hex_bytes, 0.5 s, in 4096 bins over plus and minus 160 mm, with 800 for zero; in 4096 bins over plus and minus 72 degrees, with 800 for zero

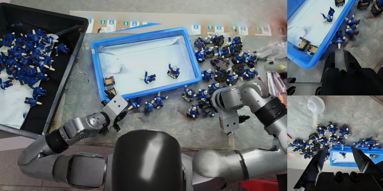R 205 766 230, -8 97 23, -95 -1 -32, 63. L -74 847 229, 48 74 47, 65 6 -76, 20. Camera 899, 0 95 31, 100 0 0

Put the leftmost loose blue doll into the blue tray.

8008008008008008003848028067FF7FB7FA806C10
